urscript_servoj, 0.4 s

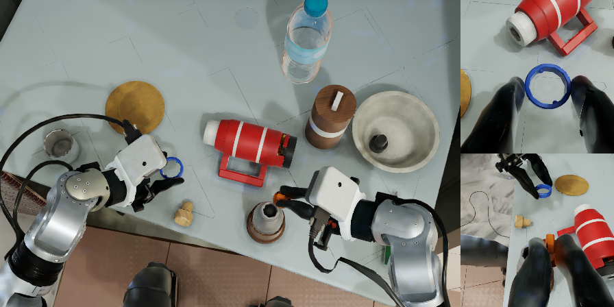R joints -28 -50 5 -19 30 48 68, 276 -76 155, 22 87 -43, 97 -26 -2, 5. L joints -21 36 -10 -19 -18 59 -43, 317 98 75, 49 -60 -64, -78 -62 -1, 35. Camera 87 -28 937, 30 4 -95, 15 -99 0
servoj([-0.4944, -0.8727, 0.0802, -0.3256, 0.5159, 0.8370, 1.1808]) # right
rq_move(237) # right
servoj([-0.3628, 0.6321, -0.1767, -0.3325, -0.3100, 1.0272, -0.7469]) # left
rq_move(129) # left

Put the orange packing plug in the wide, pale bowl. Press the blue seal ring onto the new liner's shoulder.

servoj([-0.4699, -0.8822, -0.0185, -0.0830, 0.4331, 0.8711, 0.9966]) # right
rq_move(255) # right
servoj([-0.7383, 0.5664, -0.3710, -0.3900, -0.4087, 1.2084, -0.8962]) # left
rq_move(172) # left
